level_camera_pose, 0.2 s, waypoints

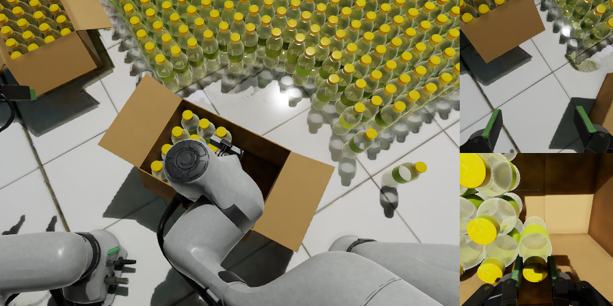R -76 756 109, 0 100 0, 88 0 -47, 36. L -486 555 297, 3 90 44, 100 -4 1, 90. Camera 925, -3 96 28, 100 3 0
R481689277500600500588500453036 L378639324503590544600496501090

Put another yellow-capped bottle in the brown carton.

R481684277500600499588499453045
